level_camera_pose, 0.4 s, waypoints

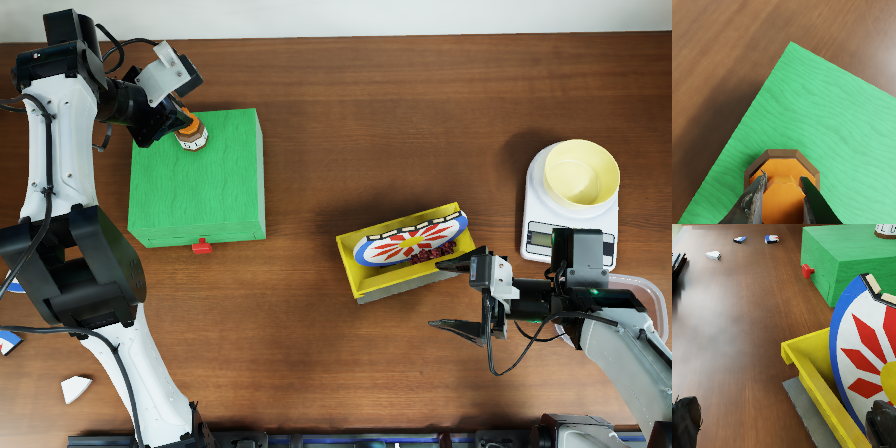R 137 771 184, -94 30 15, 16 1 99, 75. L -245 743 458, 47 82 32, 56 1 -83, 18. Camera 906, -1 94 35, 100 1 0
R534693296406530515516501599075 L439686364547582532556501417018

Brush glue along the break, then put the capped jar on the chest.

R534693296406530515516501599076 L439687364546583530556499417042
